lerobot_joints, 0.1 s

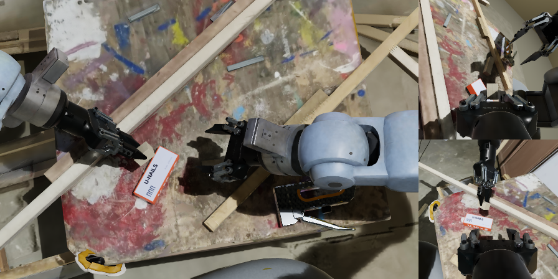R joints -7 24 -51 132 71 -41 17, 362 -52 144, 39 50 -78, 82 -56 5, 62. L joints -15 -55 71 -65 -53 30 77, 409 54 95, -49 -60 -63, -79 -1 62, 24. Camera 115 28 1211, 24 -9 -97, -34 -94 0
{"right_j1.pos": -6.7, "right_j2.pos": 24.4, "right_j3.pos": -51.1, "right_j4.pos": 132.4, "right_j5.pos": 71.0, "right_j6.pos": -41.3, "right_j7.pos": 17.4, "right_grip.pos": 60, "left_j1.pos": -15.1, "left_j2.pos": -55.0, "left_j3.pos": 71.1, "left_j4.pos": -65.2, "left_j5.pos": -53.4, "left_j6.pos": 29.6, "left_j7.pos": 77.5, "left_grip.pos": 23}

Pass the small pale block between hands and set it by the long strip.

{"right_j1.pos": -5.6, "right_j2.pos": 29.0, "right_j3.pos": -51.0, "right_j4.pos": 132.0, "right_j5.pos": 76.9, "right_j6.pos": -41.5, "right_j7.pos": 26.1, "right_grip.pos": 59, "left_j1.pos": -14.9, "left_j2.pos": -54.4, "left_j3.pos": 72.7, "left_j4.pos": -65.1, "left_j5.pos": -60.9, "left_j6.pos": 34.9, "left_j7.pos": 74.8, "left_grip.pos": 0}
